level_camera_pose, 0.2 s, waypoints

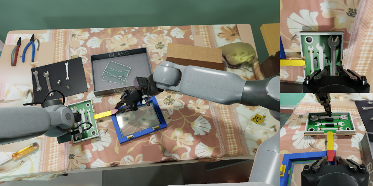R -102 877 305, -64 74 -18, -28 0 96, 20. L -275 867 257, -8 96 26, -96 0 -29, 17. Camera 916, 0 91 41, 100 0 0
R475719326436574482472500596020 L431717314492596526404500471017

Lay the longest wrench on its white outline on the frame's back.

R475719326436574482472499596000 L431709314492596525404500471016
